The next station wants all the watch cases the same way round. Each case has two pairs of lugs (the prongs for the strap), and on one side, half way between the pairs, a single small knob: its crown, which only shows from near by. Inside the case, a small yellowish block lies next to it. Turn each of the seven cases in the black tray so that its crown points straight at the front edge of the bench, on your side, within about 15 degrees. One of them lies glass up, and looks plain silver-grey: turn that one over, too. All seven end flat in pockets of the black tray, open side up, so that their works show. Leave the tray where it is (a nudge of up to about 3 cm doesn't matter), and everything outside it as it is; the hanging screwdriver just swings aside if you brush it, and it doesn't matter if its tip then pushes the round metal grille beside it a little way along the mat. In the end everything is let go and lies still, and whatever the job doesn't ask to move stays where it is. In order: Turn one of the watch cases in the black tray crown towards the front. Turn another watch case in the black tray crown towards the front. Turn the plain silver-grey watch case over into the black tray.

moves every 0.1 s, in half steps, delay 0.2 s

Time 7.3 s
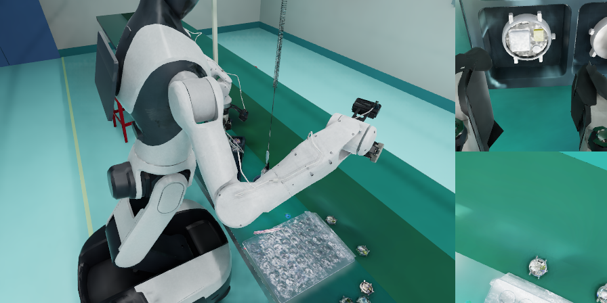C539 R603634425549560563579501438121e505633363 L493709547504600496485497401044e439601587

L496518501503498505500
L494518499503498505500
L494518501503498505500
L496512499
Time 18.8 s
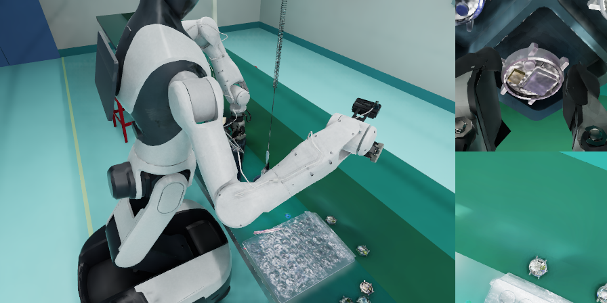C539 R603634425549560563579501438121e505633363 L512717548500600499447501585034e473588569

L502496509504602501500
L503496507502602500500
L505496505502602498500
L504496509502558498500e521482463
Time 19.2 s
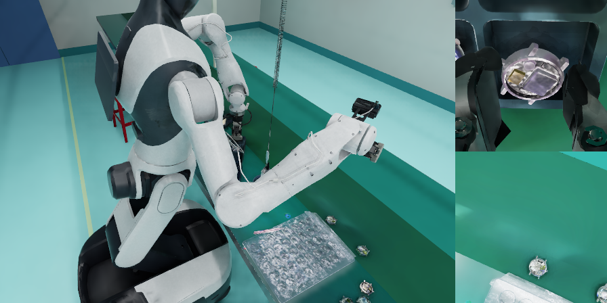C539 R603634425549560563579501438121e505633363 L513717547499600499530501595034e480581560

L503496505502516500500e512490478
L504496503
L506496501
L506496501
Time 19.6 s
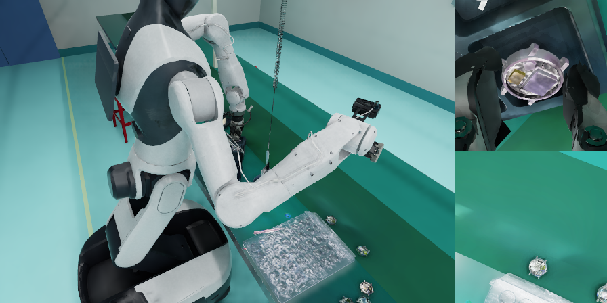C539 R603634425549560563579501438121e505633363 L513717547499600500553500585034e484579555

L506496501
L504498499
hold
hold
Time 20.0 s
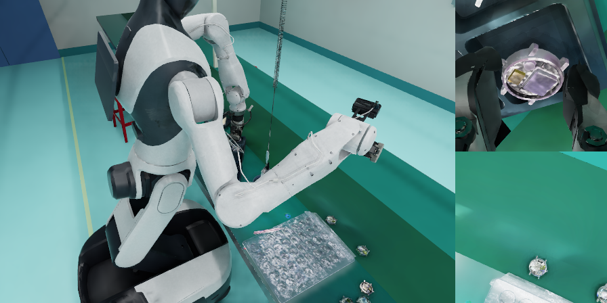C539 R603634425549560563579501438121e505633363 L514716547500600500554500584034e484579555

hold
L500504502500498500500
L497510504
L496516501
L494522501
L496518501
L496514499
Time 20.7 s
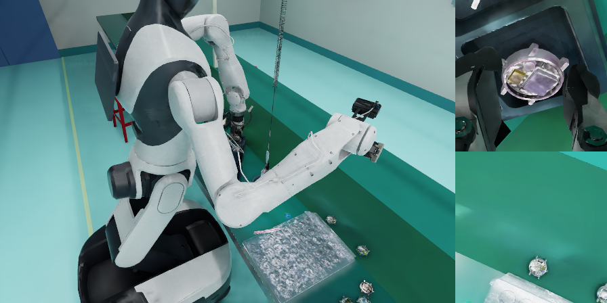C539 R603634425549560563579501438121e505633363 L514719548500600500553500585034e484580555

L498508500500498500514
L496504499500498500509
L496502499500500500505
L496502499
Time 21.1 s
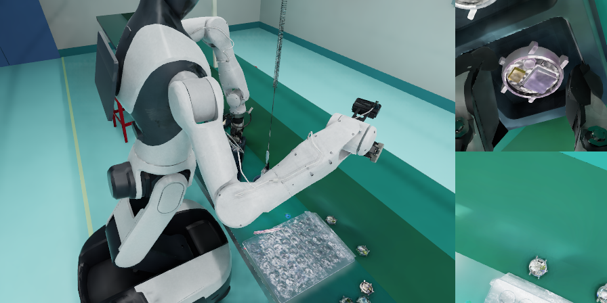C539 R603634425549560563579501438121e505633363 L514720548500600501553499585040e484582555

L496502499
hold
L496490499
L498480500
L500474480500496500500
L498476457500494500500
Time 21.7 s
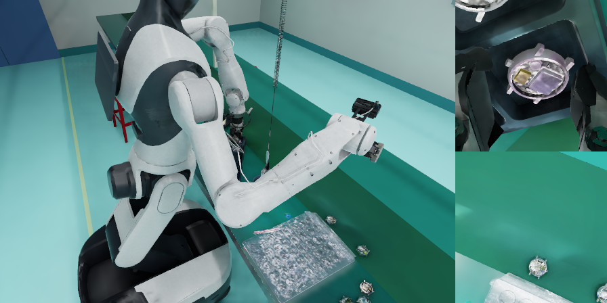C539 R603634425549560563579501438121e505633363 L513719547500600500553500585043e484581555

L495484432498494500500
L494490424
L493494429498498500500
L493494431500496500500
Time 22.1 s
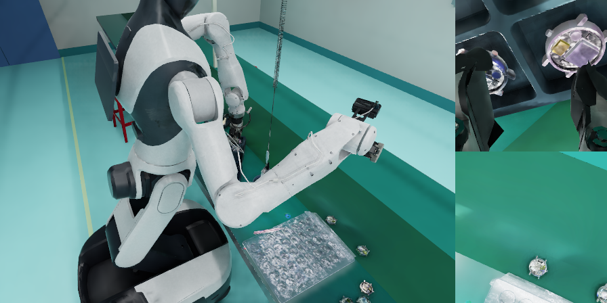C539 R603634425549560563579501438121e505633363 L512716539500600501549499587043e485578553

L491494427500494500500
L491496429
L491498429498498500500
L489500427500496500500
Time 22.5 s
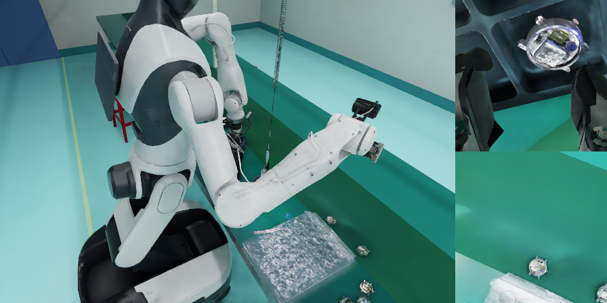C539 R603634425549560563579501438121e505633363 L510715526500600501546499589043e487578549

L489500429
L490500435498498502500
L490500443498496500500
L492500448
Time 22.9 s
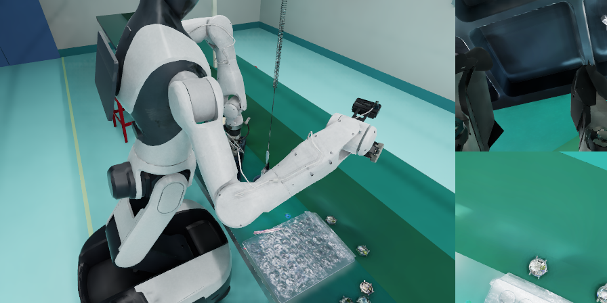C539 R603634425549560563579501438121e505633363 L509715513500600501543499590043e489580544

L492500458498498500500
L495498464
L495500471500498502500
L497500475
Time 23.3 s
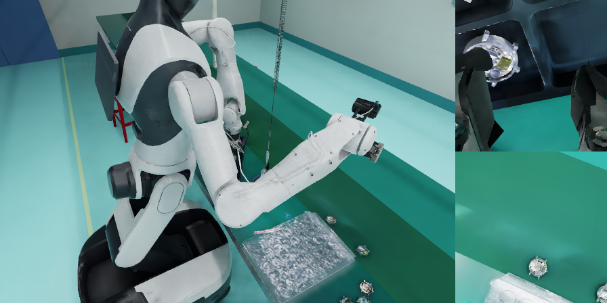C539 R603634425549560563579501438121e505633363 L507715505501600501541499591043e490582541

L500500480500498500500e499514506
L501498482e496516511
L499500482498496500500
L499500482
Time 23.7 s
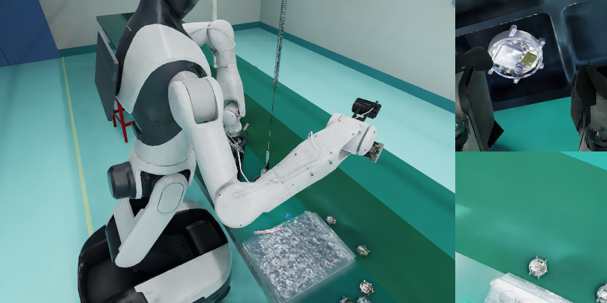C539 R603634425549560563579501438121e505633363 L506715501500600501540499591043e490584540

L501500486
L502498490
L503498496
hold
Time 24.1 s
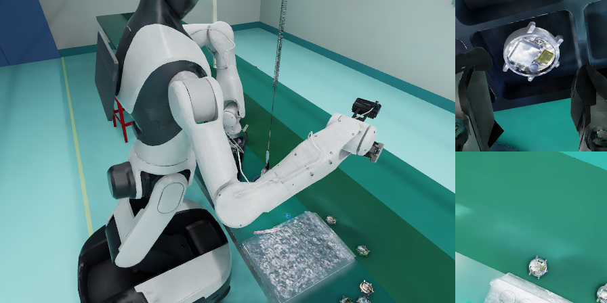C539 R603634425549560563579501438121e505633363 L506715499500600501539499592043e490586540

hold
L503500496
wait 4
L500516500
L500528500
L499524504500502500500
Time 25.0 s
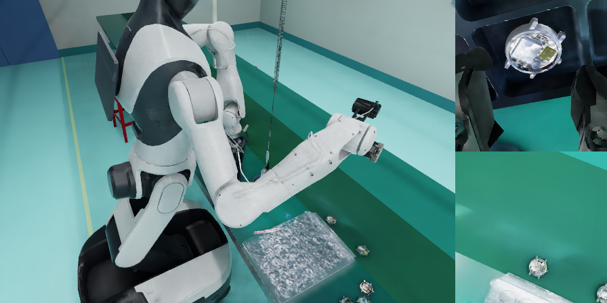C539 R603634425549560563579501438121e505633363 L506715498500600500539500592043e490586540

L499518504
L499518504
L497514504e494522511
L499510504e493518515
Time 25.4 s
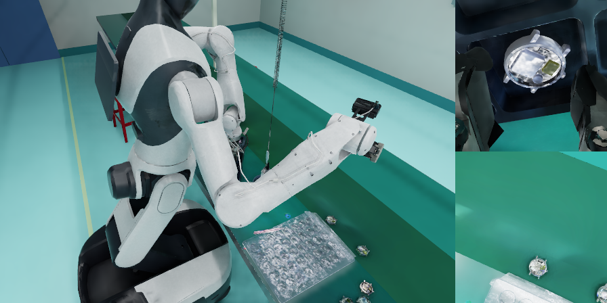C539 R603634425549560563579501438121e505633363 L506719498500600500539500592043e490589539

L500504500500498500487
L500502500500500500487
L500500500500500500492
hold
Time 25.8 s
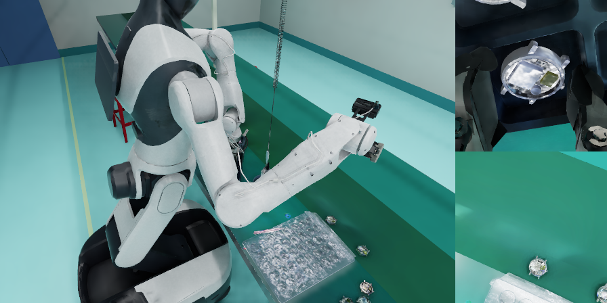C539 R603634425549560563579501438121e505633363 L506721498500600501540499592036e489592541

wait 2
L500492502500500500506
L500482502
L502476502500484500500
L502474500500468500500
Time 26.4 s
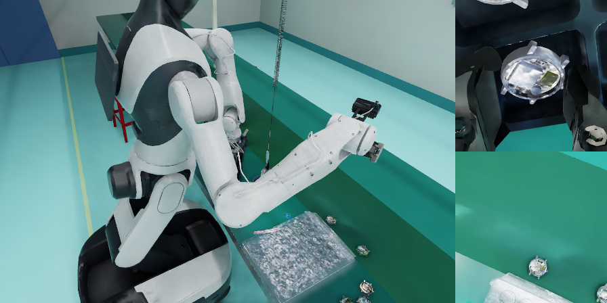C539 R603634425549560563579501438121e505633363 L506720498500600500540500592034e489592541

L502484498498432500500
L499494496498402500500
L493502495498390502500
L492502490496390501500e441592552
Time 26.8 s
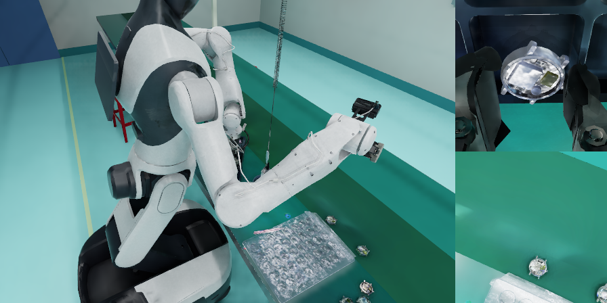C539 R603634425549560563579501438121e505633363 L507716500501600502504498600034e486594548

L492502490494390501500e443580534
L498500498498384500500
L494502501500374502500e457558514
L489502502499368504500
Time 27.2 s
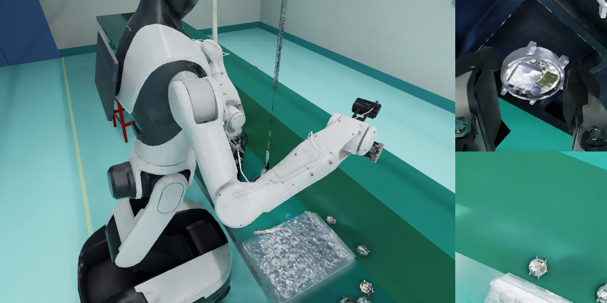C539 R603634425549560563579501438121e505633363 L505716500501600500437501577034e476610558

L492500509501368504500
L493502505499382504500
L496500497498390502500e478526498
L496500497498390502500e482520499
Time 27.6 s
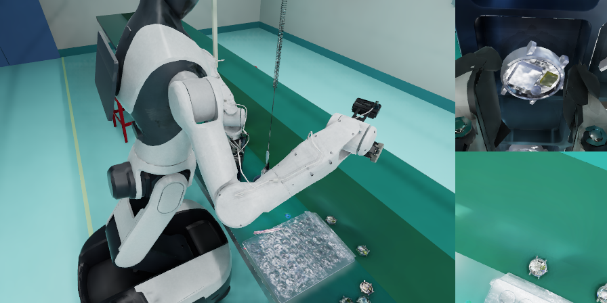C539 R603634425549560563579501438121e505633363 L503716499501600500400501499034e468621559

L500500502500392500500
L498502500500392502500
L496502497498438502500
L496500497498484502500e500498502
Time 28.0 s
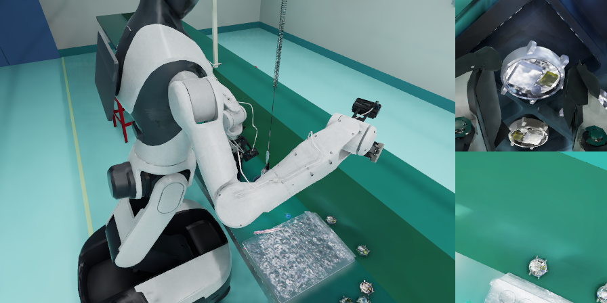C539 R603634425549560563579501438121e505633363 L502716498501600500432501427034e463626559

Le507490503
L502498502
hold
hold
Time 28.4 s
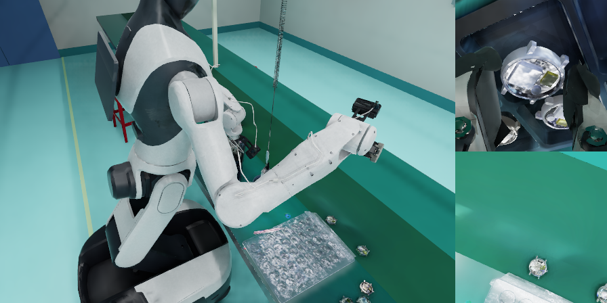C539 R603634425549560563579501438121e505633363 L502717497500600499446499416034e461628559

hold
L502506500500502500500
L500514500500504500500
L500520502
L498522502e511494496
L498518502e513492496
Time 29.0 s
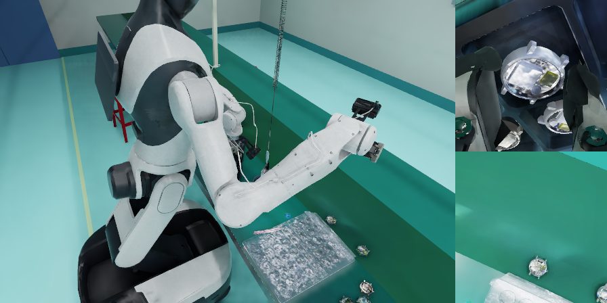C539 R603634425549560563579501438121e505633363 L502718497500600499444500417034e462628558

L501510504
L502504502502500500514
L500502502502500500509
L500502502500500500505
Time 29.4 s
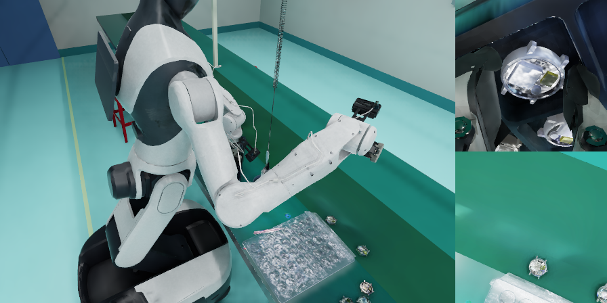C539 R603634425549560563579501438121e505633363 L502721497500600499444499417036e463627558

hold
hold
hold
L500490502
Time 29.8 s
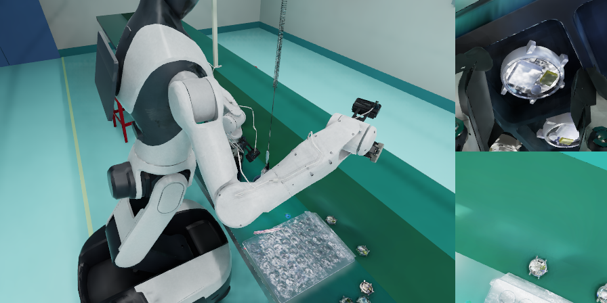C539 R603634425549560563579501438121e505633363 L502721497500600499444500417043e463627558

L500478502
L486470520500502500500
L473468538500504498500
L462480552500504498500e479462555
L462492548500504500500e481464547
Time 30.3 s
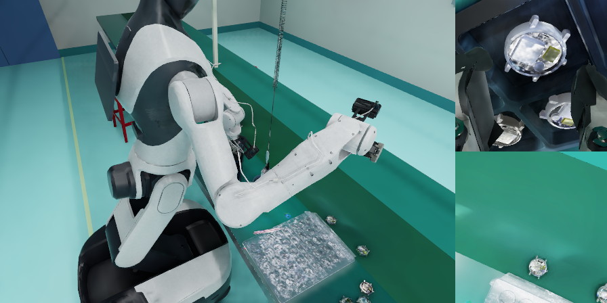C539 R603634425549560563579501438121e505633363 L500717500500600500443500418043e462625561

L469496543
L474496532500504500500
L479498525
L484498519
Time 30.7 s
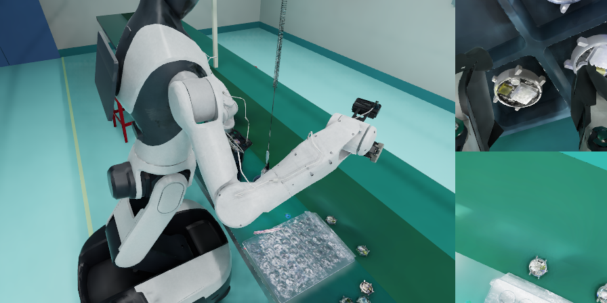C539 R603634425549560563579501438121e505633363 L493715509500600500442500419043e458619570

L487498516500502500500
L490498512
L492500511500504500500
L492500511
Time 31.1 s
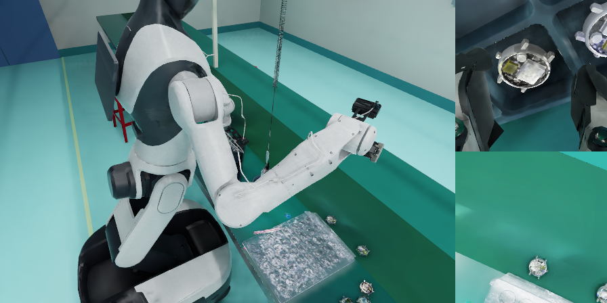C539 R603634425549560563579501438121e505633363 L490715513500600500441500420043e454618573

L490500510
L490498510
L495498505
hold
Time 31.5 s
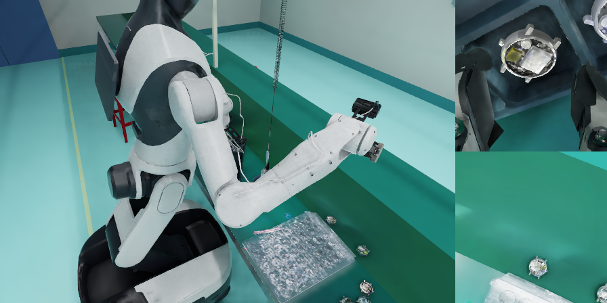C539 R603634425549560563579501438121e505633363 L487715515499600500439500420043e453617575

hold
hold
L504514501500504498500
L504528501
L500524500500502500500
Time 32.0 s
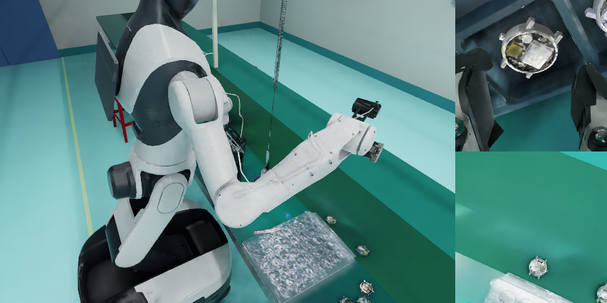C539 R603634425549560563579501438121e505633363 L488715516500600500439500421043e452617575

L496518497
L498518498
L496516497
L496510499
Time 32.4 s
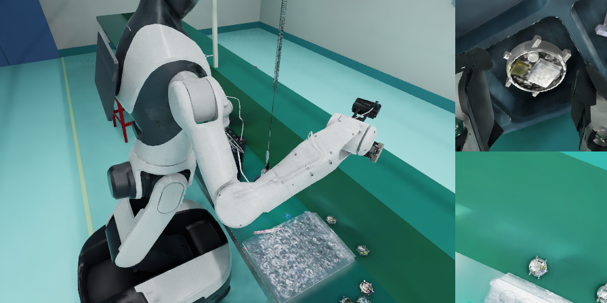C539 R603634425549560563579501438121e505633363 L488719516501600500438500422043e452618574

L498506498500502502487
L498504498500500502487
L498502498500500500492
hold
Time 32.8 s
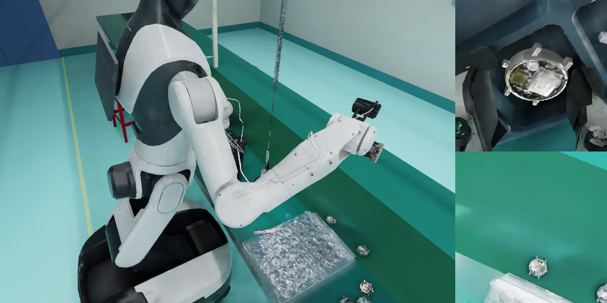C539 R603634425549560563579501438121e505633363 L488721516500600500437500422036e453619574

hold
L496502497
L496492499500500500506
L496482499
L500476500500516500500
L506474501500532500500
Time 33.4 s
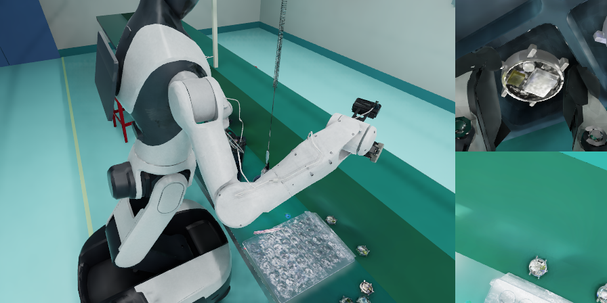C539 R603634425549560563579501438121e505633363 L487720516500600500437500422034e453618574

L507484503500570498500
L506492503500600498500
L503496505502612498500
L505496505502612498500
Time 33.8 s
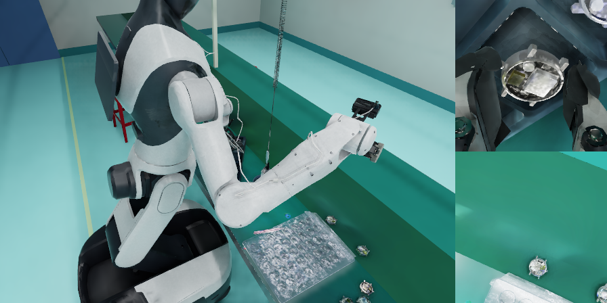C539 R603634425549560563579501438121e505633363 L487717516500600499413499451034e456614575

L505496505502612500500
L505496505502612500500
L505496507502612498500
L502498509502610498500
